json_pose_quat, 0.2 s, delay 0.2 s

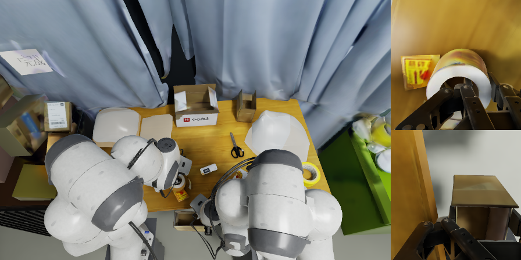R 77 -22 -22, 8 4 -100, -100 2 -8, 67. L 259 139 40, 0 1 -100, 88 47 0, 26. Camera -120 28 1127, 51 0 -86, 1 -100 0
{"right": {"position": [0.077, -0.022, -0.022], "rotation": [0.041, -0.699, 0.714, -0.016], "gripper": 0.067}, "left": {"position": [0.259, 0.139, 0.040], "rotation": [0.004, -0.516, -0.856, -0.005], "gripper": 0.026}}

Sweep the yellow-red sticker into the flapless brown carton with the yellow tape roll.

{"right": {"position": [0.080, -0.021, -0.023], "rotation": [0.048, -0.700, 0.713, -0.013], "gripper": 0.066}}
